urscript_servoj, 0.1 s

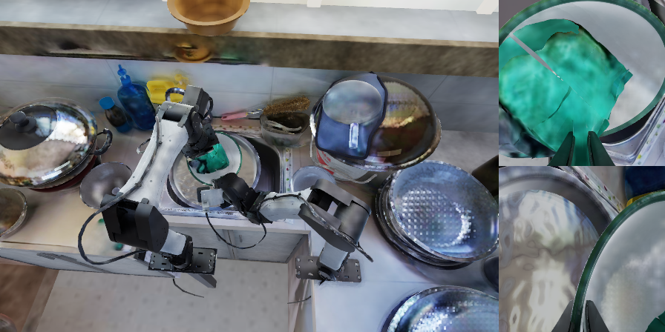R joints 62 99 42 25 11 -59, 240 151 95, 56 65 -52, 62 9 78, 7. L joints -10 83 83 -74 3 -39, 292 169 221, 26 -10 -96, 44 -87 21, 9. Camera -142 9 916, 49 3 -87, 7 -100 0
servoj([1.0787, 1.7317, 0.7395, 0.4349, 0.1859, -1.0296]) # right
rq_move(236) # right
servoj([-0.1733, 1.4447, 1.4451, -1.2940, 0.0575, -0.6735]) # left
rq_move(232) # left

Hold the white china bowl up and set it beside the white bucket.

servoj([1.0787, 1.7322, 0.7395, 0.4349, 0.1859, -1.0269]) # right
rq_move(255) # right
servoj([-0.1994, 1.4847, 1.3832, -1.1944, 0.1054, -0.6761]) # left
rq_move(255) # left
